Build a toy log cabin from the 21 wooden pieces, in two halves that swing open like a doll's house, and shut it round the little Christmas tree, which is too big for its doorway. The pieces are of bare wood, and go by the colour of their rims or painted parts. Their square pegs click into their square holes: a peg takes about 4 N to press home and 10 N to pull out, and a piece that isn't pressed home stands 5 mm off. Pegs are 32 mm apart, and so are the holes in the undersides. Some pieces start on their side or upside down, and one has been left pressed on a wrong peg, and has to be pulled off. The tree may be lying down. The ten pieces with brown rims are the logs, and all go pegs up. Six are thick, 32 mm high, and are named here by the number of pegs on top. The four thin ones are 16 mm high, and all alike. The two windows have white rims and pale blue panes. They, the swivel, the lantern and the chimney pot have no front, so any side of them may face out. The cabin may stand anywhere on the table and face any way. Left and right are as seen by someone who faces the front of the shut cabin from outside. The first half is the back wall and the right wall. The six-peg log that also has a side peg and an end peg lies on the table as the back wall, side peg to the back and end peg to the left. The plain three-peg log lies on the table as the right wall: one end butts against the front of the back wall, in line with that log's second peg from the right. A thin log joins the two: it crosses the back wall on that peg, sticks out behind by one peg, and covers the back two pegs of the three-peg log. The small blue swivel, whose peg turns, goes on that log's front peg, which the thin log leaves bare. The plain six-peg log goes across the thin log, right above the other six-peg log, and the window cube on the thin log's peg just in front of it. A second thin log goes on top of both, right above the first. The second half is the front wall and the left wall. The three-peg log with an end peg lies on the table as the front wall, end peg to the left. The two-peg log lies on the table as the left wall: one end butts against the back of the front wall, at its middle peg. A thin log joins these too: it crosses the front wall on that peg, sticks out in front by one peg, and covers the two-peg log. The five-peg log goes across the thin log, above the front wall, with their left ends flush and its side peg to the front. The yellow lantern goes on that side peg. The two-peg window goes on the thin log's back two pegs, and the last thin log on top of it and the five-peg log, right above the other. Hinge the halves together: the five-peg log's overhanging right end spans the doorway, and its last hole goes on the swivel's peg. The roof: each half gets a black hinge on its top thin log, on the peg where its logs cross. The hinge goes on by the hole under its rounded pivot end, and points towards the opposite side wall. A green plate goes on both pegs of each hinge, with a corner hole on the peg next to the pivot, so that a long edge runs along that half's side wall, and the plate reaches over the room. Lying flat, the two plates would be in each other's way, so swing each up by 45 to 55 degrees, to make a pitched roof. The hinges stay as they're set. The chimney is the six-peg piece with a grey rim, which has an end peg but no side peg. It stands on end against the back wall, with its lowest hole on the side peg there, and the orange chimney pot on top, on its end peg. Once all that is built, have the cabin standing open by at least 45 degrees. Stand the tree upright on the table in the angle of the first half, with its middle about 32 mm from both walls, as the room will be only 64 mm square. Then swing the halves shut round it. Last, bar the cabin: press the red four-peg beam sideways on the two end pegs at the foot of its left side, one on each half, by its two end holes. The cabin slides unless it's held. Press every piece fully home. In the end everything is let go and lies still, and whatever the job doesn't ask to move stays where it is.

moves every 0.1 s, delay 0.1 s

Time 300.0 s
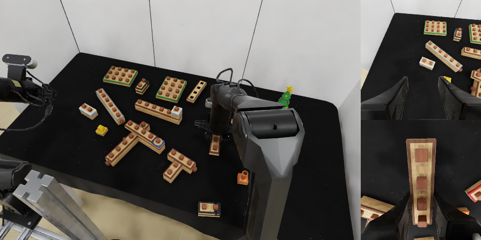C551 R525671366501600502597500478031 L401632382509574566599502485048

R458487481499515502490
R459488479499515502490
R460488477499516502490
R461488477499516502490
R462490475499516502490
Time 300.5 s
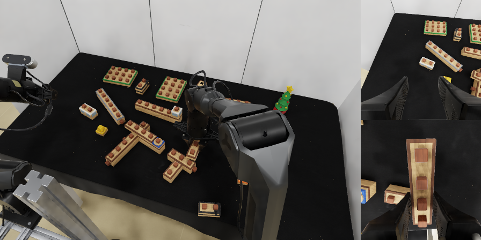C551 R509668359500600502591500458031 L401632382509574566599502485048

R466492475498514501490
R471494477498512501490
R476495480499510501490
R484495485499508501490
R491500490499505501490
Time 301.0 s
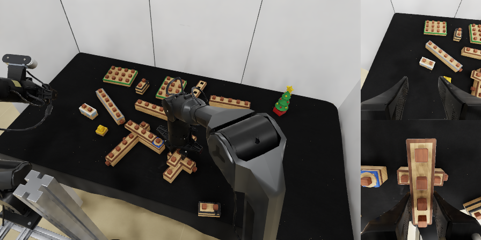C551 R498667351501600501583500444031 L401632382509574566599502485048

R495504495
R496506496
R496507497
R496509498
R496509498
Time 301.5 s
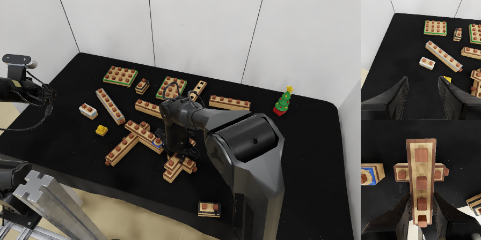C551 R498670350501600500582499442031 L401632382509574566599502485048

R495509498
R495507497
R496504498
R497502498
R497501499
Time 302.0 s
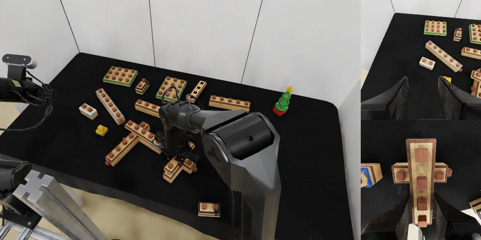C551 R497672350501600500582499442031 L401632382509574566599502485048

R497500498
R497500498
R498500498
R498500499
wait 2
R497501499500501501490
R497503499500502502490
R497504499
R499504499
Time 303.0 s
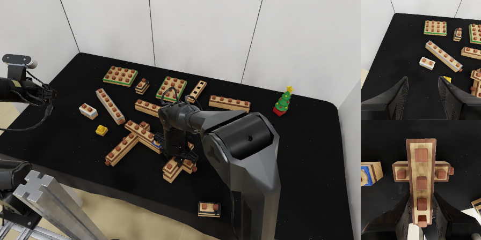C551 R496673349500600500581501442031 L401632382509574566599502485048

R500504500
R500503500
R500503500
R501502500
hold
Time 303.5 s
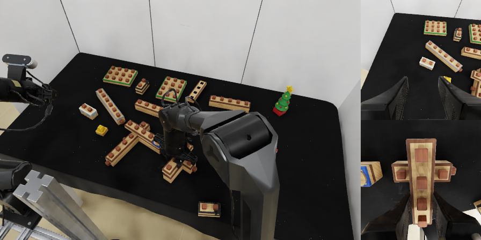C551 R496674349499600500581501441031 L401632382509574566599502485048

hold
hold
R501501500
R500501500
R500501500
R500501500
R500502501
hold
R500502500
R500502500
R500503500
R500503500
R500503500
R500502500
R500502500
R500502500
R500502500
R500502500
R500502500
R500502500
R501495499500499499490
R502489499
R503492499
R502494500
R501495501
R501496501
R501497501
R501497500
R501497500
R502497500
R502498500
R501498500
R501499500
hold
R501500501
R501501501
hold
R501502500
R501502500
R501502500
R501502500
R501502500
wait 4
R500498499
R499493499
R501493499
R503493501
R502495502
R501497502
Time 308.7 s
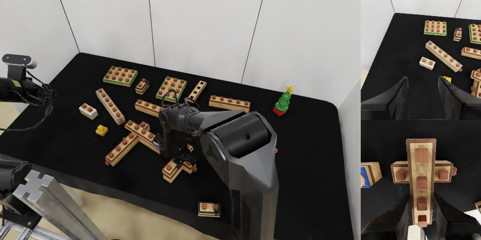C551 R496674349499600500581501441031 L401632382509574566599502485048

R501497502
R501498502
R501498502
R501498502
R501497501
R500496501
R500495502
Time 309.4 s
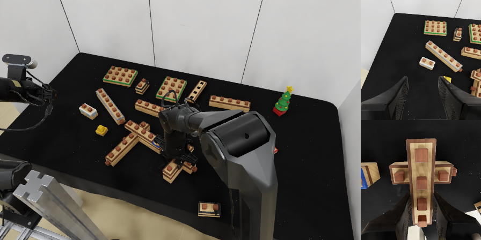C551 R497675349500600500581500441031 L401632382509574566599502485048

R500495502
R500496502
R500496502
R499496502
R499497501
R500498501
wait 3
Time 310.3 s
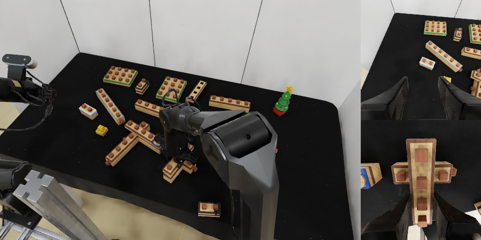C551 R496674349499600501581501441031 L401632382509574566599502485048

hold
R500499498
R500498497
R500499497
R500501497
R500502497
R500502497
R500502497
R501502498
R501502498
R501502498
R501502498
R501502498
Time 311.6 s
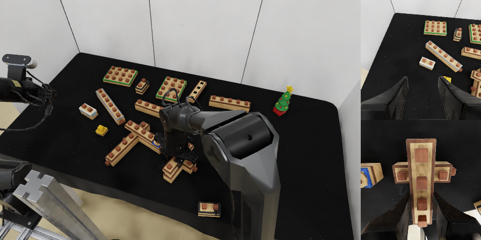C551 R497674349499600501581501441031 L401632382509574567599502485048

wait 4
R499500501
R498501501
R498501501
R498501501
R498501501
R498502501
R498501501
hold
R499500502
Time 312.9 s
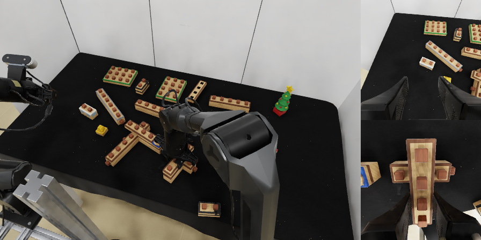C551 R497674349500600500581500441031 L401632382509574567599502485048

R499501502
R499501502
hold
hold
R500502501
R500502500
R500503500
R500503500
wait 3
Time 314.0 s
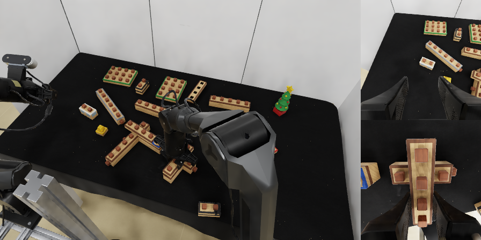C551 R496675349500600500581500441031 L401632382509574567599502485048

hold
R500501500
R499502500
R501508496499500499490
R504515492497500498490
R508523485493500496490
R512532478490500494490
R515538472487500493490
R517541468485500492490
